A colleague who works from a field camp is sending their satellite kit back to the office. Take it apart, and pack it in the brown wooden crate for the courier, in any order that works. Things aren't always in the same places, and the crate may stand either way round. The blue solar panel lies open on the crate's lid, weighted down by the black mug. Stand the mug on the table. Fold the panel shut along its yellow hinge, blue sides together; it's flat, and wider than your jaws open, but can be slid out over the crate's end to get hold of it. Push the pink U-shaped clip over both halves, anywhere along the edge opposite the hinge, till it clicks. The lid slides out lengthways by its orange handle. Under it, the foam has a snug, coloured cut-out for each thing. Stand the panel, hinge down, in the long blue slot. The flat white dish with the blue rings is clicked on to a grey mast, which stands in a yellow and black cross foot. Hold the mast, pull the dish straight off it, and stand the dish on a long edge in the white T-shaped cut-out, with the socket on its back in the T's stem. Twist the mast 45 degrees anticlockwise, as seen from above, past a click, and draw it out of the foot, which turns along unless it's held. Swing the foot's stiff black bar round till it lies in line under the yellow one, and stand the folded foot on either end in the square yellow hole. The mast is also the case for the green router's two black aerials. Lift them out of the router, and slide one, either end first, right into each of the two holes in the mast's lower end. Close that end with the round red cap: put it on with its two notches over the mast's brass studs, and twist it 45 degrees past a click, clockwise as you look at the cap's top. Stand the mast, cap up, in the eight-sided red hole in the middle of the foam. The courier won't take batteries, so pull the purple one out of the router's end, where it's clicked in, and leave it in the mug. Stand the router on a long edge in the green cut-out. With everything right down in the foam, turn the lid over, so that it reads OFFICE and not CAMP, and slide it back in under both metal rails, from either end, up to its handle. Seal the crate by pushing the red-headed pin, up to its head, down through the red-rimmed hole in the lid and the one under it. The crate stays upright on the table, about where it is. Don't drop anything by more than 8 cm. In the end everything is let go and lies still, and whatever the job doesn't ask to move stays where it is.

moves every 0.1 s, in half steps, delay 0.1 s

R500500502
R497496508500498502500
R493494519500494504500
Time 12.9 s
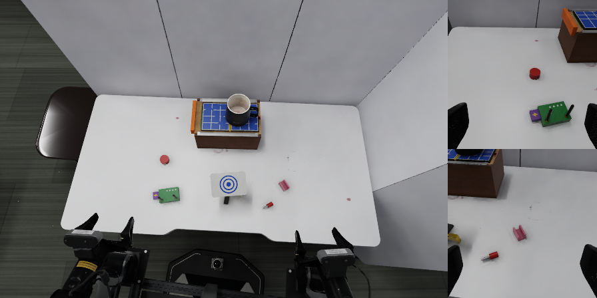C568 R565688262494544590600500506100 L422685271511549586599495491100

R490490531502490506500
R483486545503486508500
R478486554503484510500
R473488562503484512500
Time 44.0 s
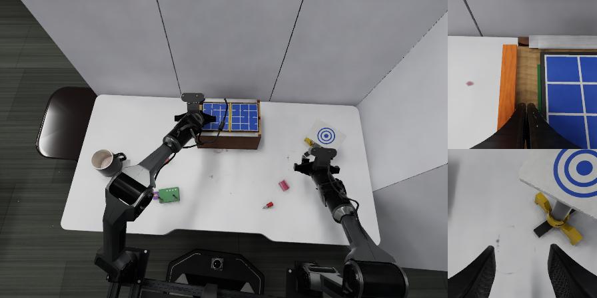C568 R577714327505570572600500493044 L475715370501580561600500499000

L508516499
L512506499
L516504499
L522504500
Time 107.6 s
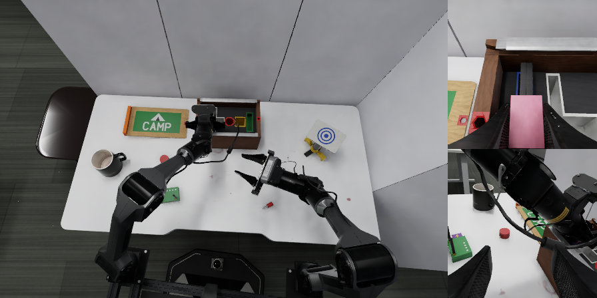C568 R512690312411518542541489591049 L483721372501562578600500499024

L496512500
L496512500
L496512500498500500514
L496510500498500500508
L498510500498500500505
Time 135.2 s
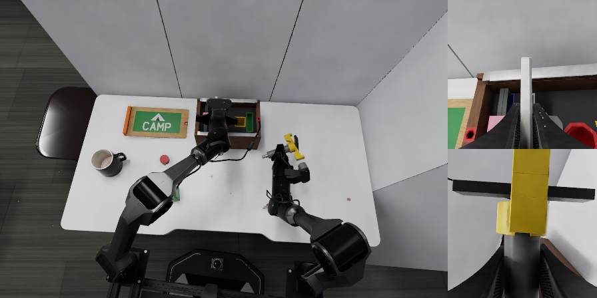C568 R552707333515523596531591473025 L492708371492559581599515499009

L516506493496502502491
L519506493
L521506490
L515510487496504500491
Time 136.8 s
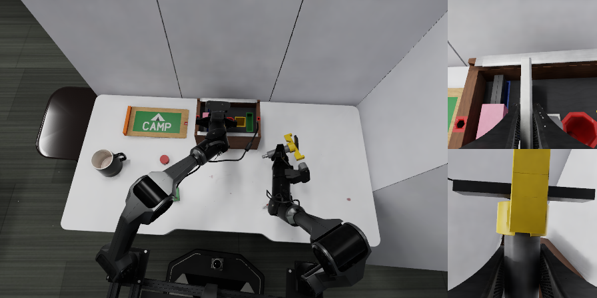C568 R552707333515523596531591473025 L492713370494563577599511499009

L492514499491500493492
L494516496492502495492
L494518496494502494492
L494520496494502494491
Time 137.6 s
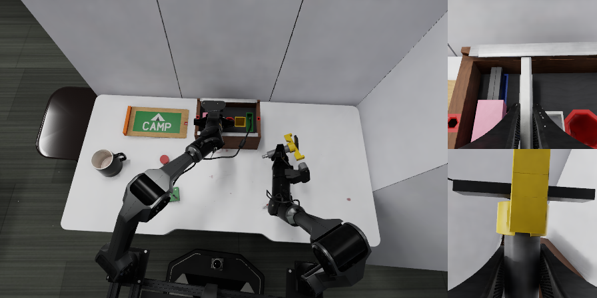C568 R552707333515523596531591473025 L491717371500567574600504497009

L499526492
L499530492
L499534492
L499536492
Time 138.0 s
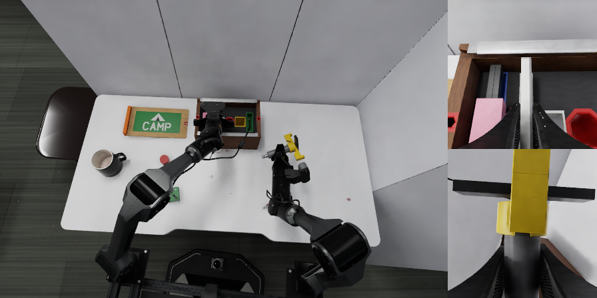C568 R552707333515523596531591473025 L491719371500567574600503497009

L499536492
L497534492
L497528492
L497532492
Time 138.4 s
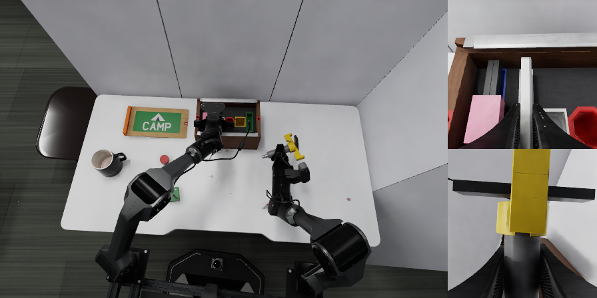C568 R552707333515523596531591473025 L491721371500567575600503497009

L498538494
L500544494
L499548492
L502552494494500500492
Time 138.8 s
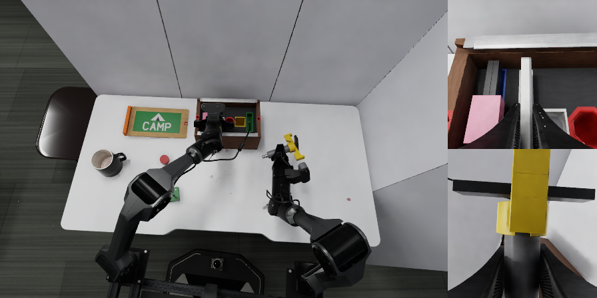C568 R552707333515523596531591473025 L491721371500566575600503497009

L502558494494500500492
L500500500500500500492
hold
L500508500
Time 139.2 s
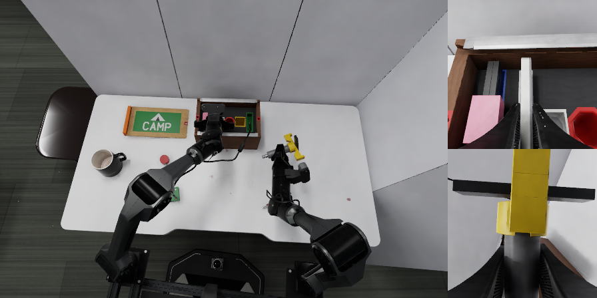C568 R552707333515523596531591473025 L491721371500565576600504497009

L500508500
L500508500498500500514
L500508500498500500511
L500508500498500500507
L500510498
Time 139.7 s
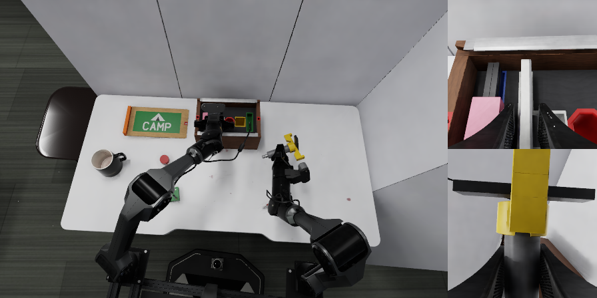C568 R552707333515523596531591473025 L491721372500565576600504498019

L500508496
L500506496
L500488498
L500472498
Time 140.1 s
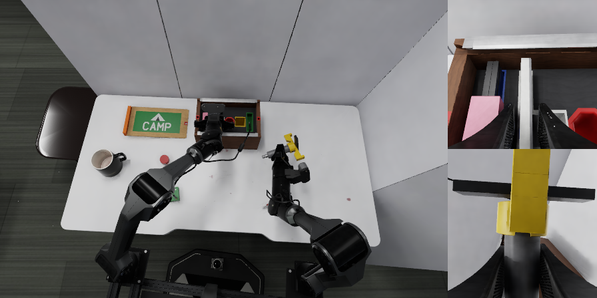C568 R552707333515523596531591473025 L491721372500565576600503497019

L500450494
L497428492502500502500
R490476505506484477490 L497418486506506498500
R479456510511468457490 L499418480506512494500
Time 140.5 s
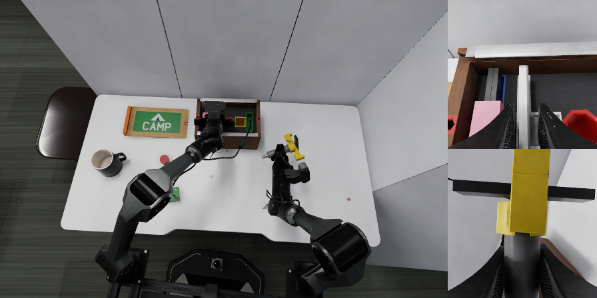C568 R552707334514523596533591474025 L491714371501566576600504496019

R473444510513458437490 L500432468507526487505
R472442506515456429490 L505446458509536481505
R474456500512458425490 L503464434508548471509
R478466496514460423490 L503474411507554465506
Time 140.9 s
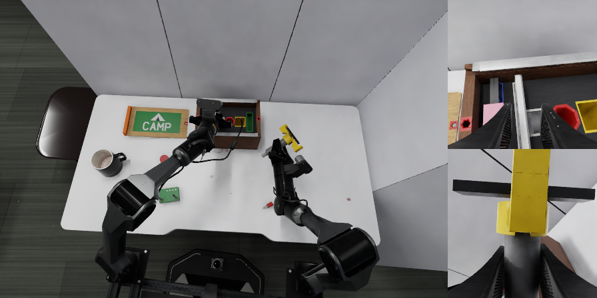C568 R547697336497512599567574493025 L491705364520562576597495478027

R479476494514464421490 L505480381507558459509
R479482492514466421490 L506480359505558456506
R481490489516468421490 L502478343503554454509
R483494489516468421490 L500476336498550452506
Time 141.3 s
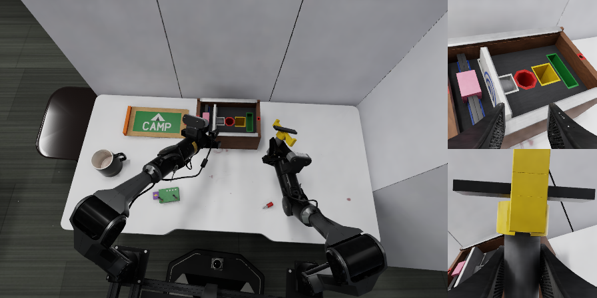C568 R544694336483509598590543511025 L490704346552554566585476453037

R485502487518468420490 L495472332496546452507
R483504485518468422490 L491470332494542452500
R483510483520468422490 L492468338495536454500
R483514483520470424490 L492468344493532456500
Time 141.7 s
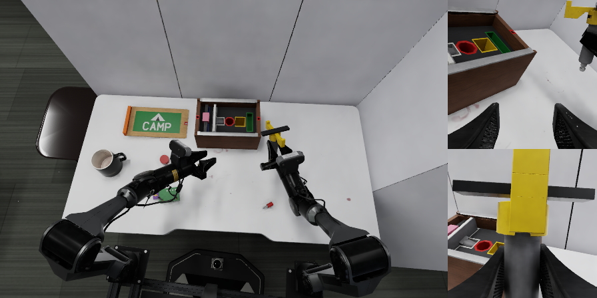C568 R540694335469510594595499532025 L489700319579538548561455435045

R483518481522468424490 L496470366495526462500
R482520479523468426490 L502472388495522466500
R480526477523466426490 L519480430498516476500
R480530477525466428490 L536488465501510484500
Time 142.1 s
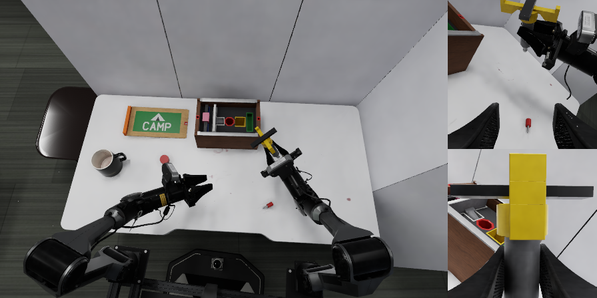C568 R537697332456513589577455545025 L488696298591522535541442430045

R476530476527464430490 L531494484501504492500
R474532474527464432490 L517500491
R472530472529462436490 L508500495
R470530472529460438490 L504502496
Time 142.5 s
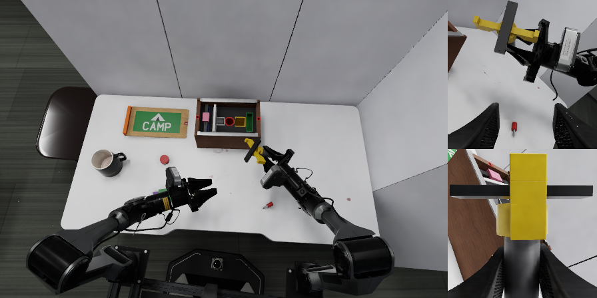C568 R532701327443519580540422548025 L492695296593517533537441428045

R466528468532458439490 L504502496
R459526467534456441490 L504502496
R455522463538454445490 L504502496
R449522458538452449490 L502502498
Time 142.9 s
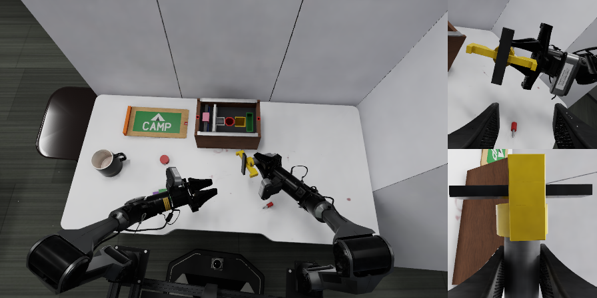C568 R526705322432526568499406535025 L492695295593517533537440428045

R440516450541450453490
R436512447541448457490
R429506441543446463490
R427500435545444465490
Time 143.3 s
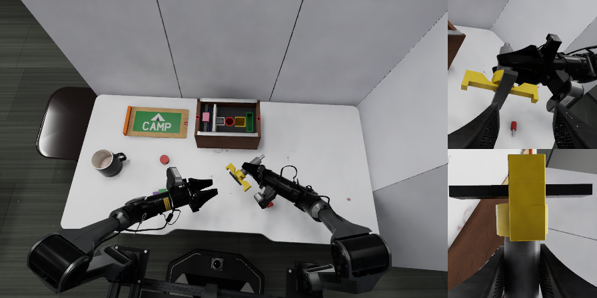C568 R516708314421531553466406505025 L493695295593517533537440429045

R422494426548444470490
R420486420548442474490
R417474410551440480490
R414466402551440486490
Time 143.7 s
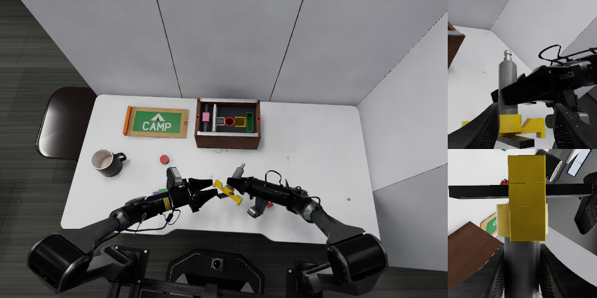C568 R503708301412535533455418466025 L493695295593517533536440428045

R443474432534460493490
R471484466516480499490
R493490492504496502490
R498490500
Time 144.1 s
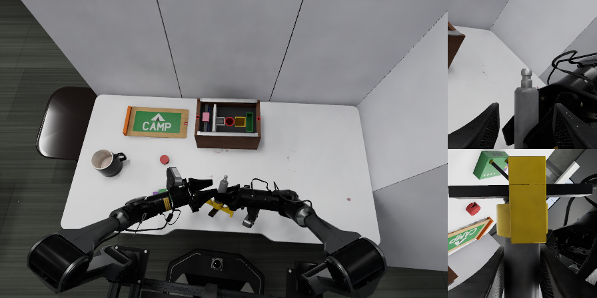C568 R494705291408535518461429442025 L493695295593517533536440428045

R500492500
R500492500
R500492500
R500494500
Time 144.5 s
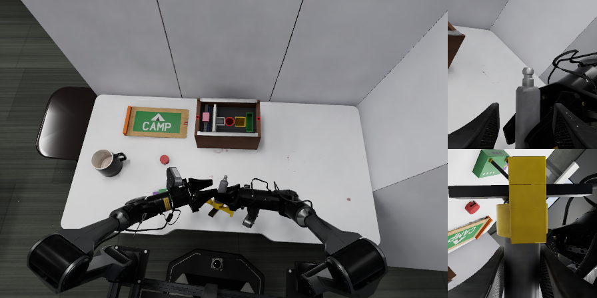C568 R494705291408535518462429441025 L493695295593517533536440428045

hold
hold
hold
hold
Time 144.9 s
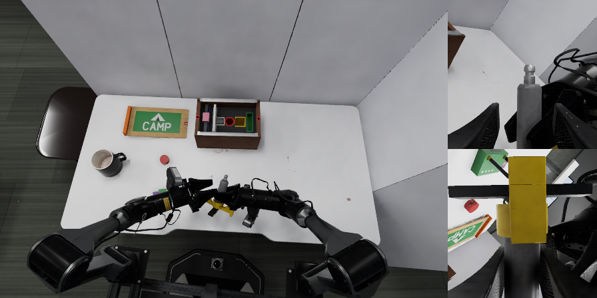C568 R494704291408534519462428442025 L493695295593517533536440428045

hold
L514502503
L527504508500500498500
L539502513
L543500517502498496500
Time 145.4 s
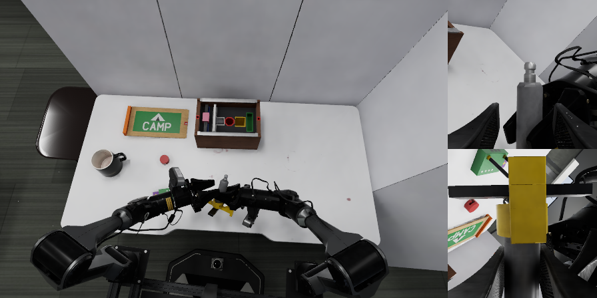C568 R494704291408534519462428442025 L495696295593517532536440429045

L543500517
L543502515
L531500510
L516502503
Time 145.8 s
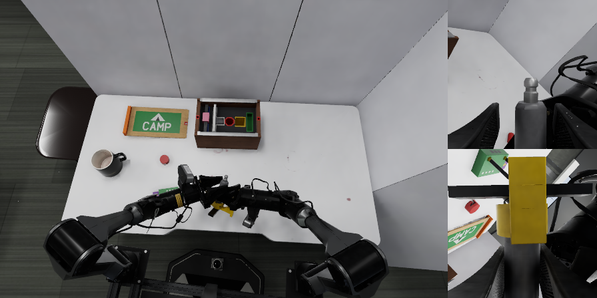C568 R495705291408534519461428442025 L501696299593515534536439429045

L508504497
L506504496
L506504496502502502460
L506504496502502502460
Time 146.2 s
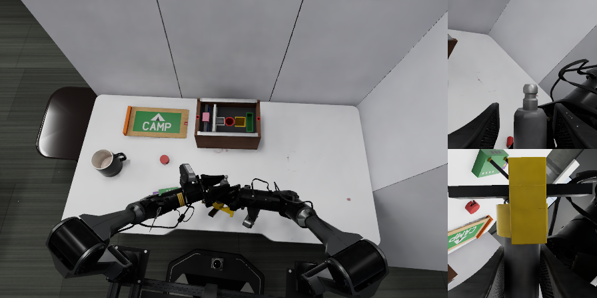C568 R495705291408534519461428442025 L502696299593514534535439429038

L504504498502502502470
L502504500500500502476
L502504500500500502476
L502504500500500502476
L502504500
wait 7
R498498500500500500514
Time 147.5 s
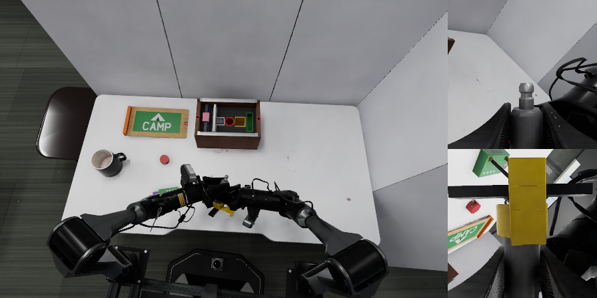C568 R495705291408535519461428442025 L503696299593514534535440428025

R498498500500500500514
R498498500500500500511
L500504494
L500502494
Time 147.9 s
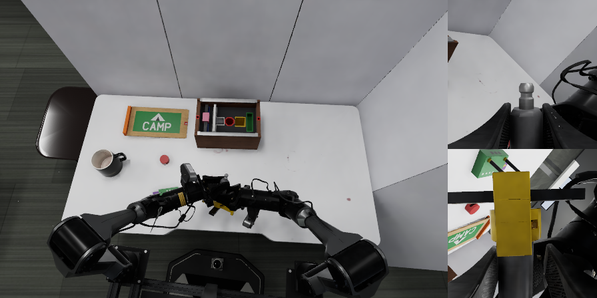C568 R494705290408535518461428442037 L503696300593514535536440429025

L500502494
R520494501 L500502494
R538488499 L500502494
R552482496496504502500 L500502496
R558482494490508503500
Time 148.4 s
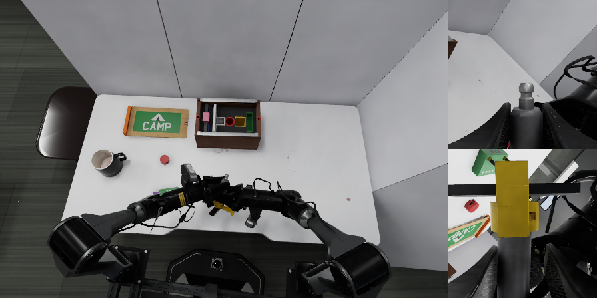C568 R497703290408534518462429441037 L503697299593515534536440428025

R550486492480514505500 L464516529488482503490
R542490495472520506500 L428532561479464508490
R528504498456530507511 L412534587468450502490
R520516503447536510511 L408518605463440493490
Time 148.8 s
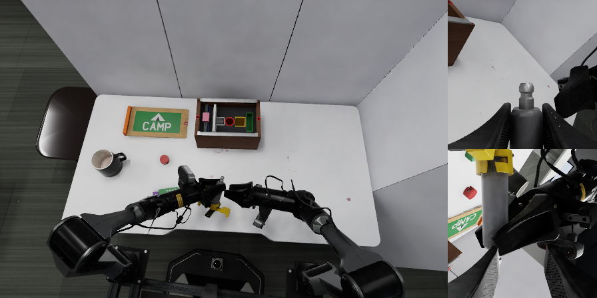C568 R503695291407529524463421450040 L497704301589525538545438436025

R515524509437544513512 L420504606462438479490
R511526515433548517507 L430502606460438473490
R511530517429550519510 L454500604461442463490
R515532517429550519507 L472498604463444457490
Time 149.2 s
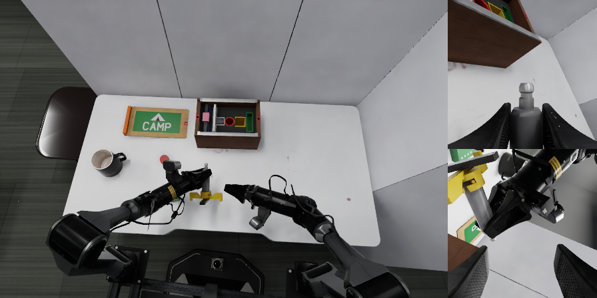C568 R503691293410526535468407485056 L486711314575534557557424469025

R521536516429550521510 L498492602468450448490
R525538518431550521508 L517488599474454444490
R527540518432550523511 L554482582490466443490
R529542518432552523507 L585474564506478443490
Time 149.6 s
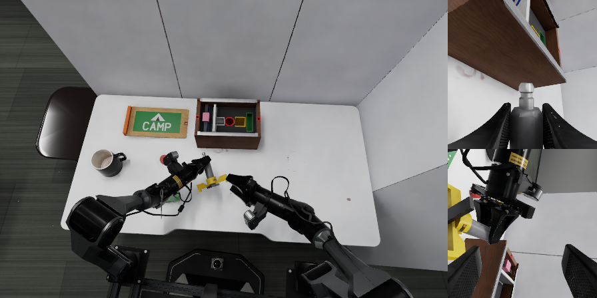C568 R504690297416525549487404525070 L487717327566534567545411501025

R533546518432552523510 L562464546513484459490
R537550515432550523507 L527456534514488471490
R539554515432550523510 L500454528511490481490
R539554513434550523507 L494456527509490485490
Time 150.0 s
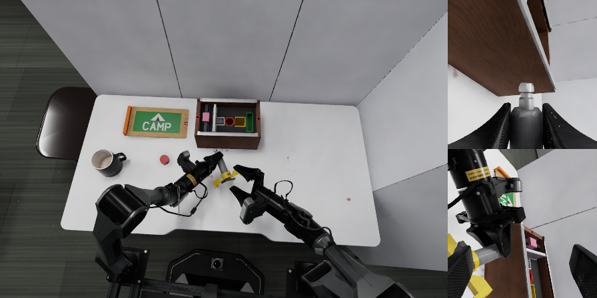C568 R507690301427528562517419556083 L496719330567524570532405502025

R537552511434550523510 L494458527509492485490
R535548511434550525507 L496458526509492485490
R533546508434548525500 L496462520509492487490
R530548504434548525500 L495474514505494492490
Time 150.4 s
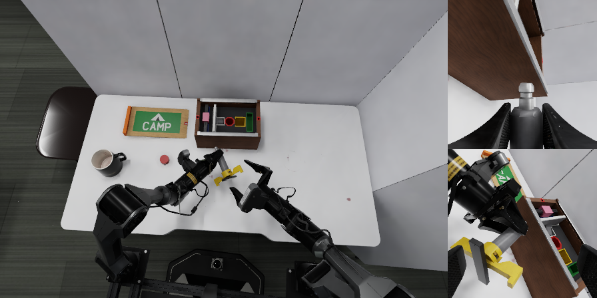C568 R512692305440538570552453571094 L497716333566519573527404500025

R526546498432546523500 L495486508
R522546494432544523500 L496490504
R511544489431540521500 L498494502
R505544486433536519500 L498496502
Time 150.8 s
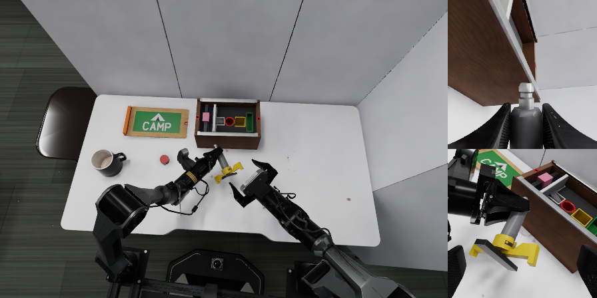C568 R514693307449550570576490564094 L496714333565517574525403500025

R495550486437530515500
R489556489441524512500
R484568497456514503500
R481576507470506496500
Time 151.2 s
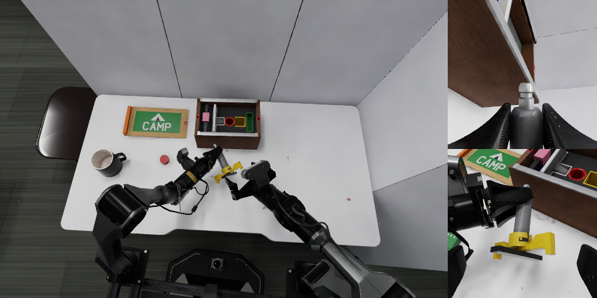C568 R511693307451560563585517550094 L496714334565517574525403500025

R490570503481500489500
R500556496487498489500
R506540494491496489500
R508534493493496490500
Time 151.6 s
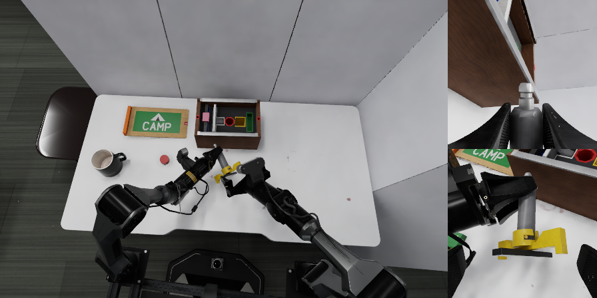C568 R509698309452564559586522546094 L496714334565517574525403500025

R507536491493496488500
R509538491495494486500
R509534491495496488500
R509526491495496490500
